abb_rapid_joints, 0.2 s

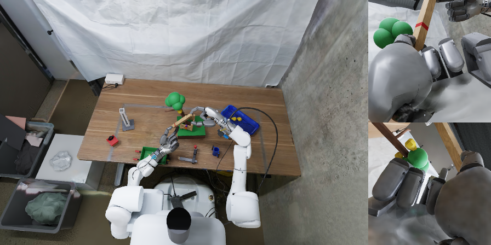R joints -56 -6 6 -122 -6 9 56, 450 -8 384, -18 93 -30, -94 -26 -23, 36, tips -32 -143 236, -29 -189 237, -7 -141 131, 15 -145 126, 32 -145 125. L joints 77 7 -2 -106 -98 45 -12, 458 96 264, 45 -24 86, 34 -84 -41, 16, tips -45 149 235, -45 172 236, -17 134 146, 1 139 144, 16 149 121. Camera -128 5 1299, 51 3 -86, 8 -100 2
T_ROB_R: MoveAbsJ [-56.0,-6.1,6.2,-121.8,-6.0,9.1,55.9], vmax, fine, tool0;
T_ROB_R: g_MoveTo 36.5;
T_ROB_R: Set_thumb [-31.7,-143.1,235.5];
T_ROB_R: Set_index [-28.6,-188.6,236.7];
T_ROB_R: Set_middle [-6.9,-141.1,131.3];
T_ROB_R: Set_ring [15.2,-145.0,126.2];
T_ROB_R: Set_little [31.6,-144.5,124.8];
T_ROB_L: MoveAbsJ [77.4,7.1,-2.2,-105.7,-98.2,44.7,-11.8], vmax, fine, tool0;
T_ROB_L: g_MoveTo 15.6;
T_ROB_L: Set_thumb [-45.3,148.7,235.0];
T_ROB_L: Set_index [-45.3,172.1,235.5];
T_ROB_L: Set_middle [-17.5,134.4,145.9];
T_ROB_L: Set_ring [1.3,138.7,143.6];
T_ROB_L: Set_little [16.3,149.2,121.1];

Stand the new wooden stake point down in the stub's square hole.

T_ROB_R: g_MoveTo 39.7;
T_ROB_R: Set_thumb [-31.6,-143.3,235.5];
T_ROB_R: Set_index [-28.5,-188.2,236.6];
T_ROB_R: Set_middle [-6.8,-141.0,131.4];
T_ROB_L: MoveAbsJ [78.0,6.1,-1.1,-105.9,-99.0,44.1,-11.0], vmax, fine, tool0;
T_ROB_L: g_MoveTo 0.0;
